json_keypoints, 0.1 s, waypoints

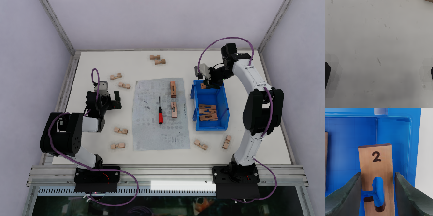R 406 -200 126, 15 59 -79, 97 4 22, 29. L 379 286 47, 92 -6 -38, -5 -100 4, 87. Camera -173 1 948, 48 2 -88, 1 -100 -2
{"right": {"points": [387.5, -271.2, 220.6, 382.1, -201.1, 120.4, 429.5, -198.9, 131.1]}, "left": {"points": [268.0, 293.3, 92.6, 375.9, 232.6, 48.8, 381.3, 339.2, 44.6]}}

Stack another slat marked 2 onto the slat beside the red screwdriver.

{"right": {"points": [360.4, -249.7, 303.4, 381.5, -181.8, 206.2, 400.9, -185.1, 210.2]}, "left": {"points": [268.1, 293.3, 92.8, 376.0, 232.5, 49.1, 381.5, 339.1, 44.9]}}
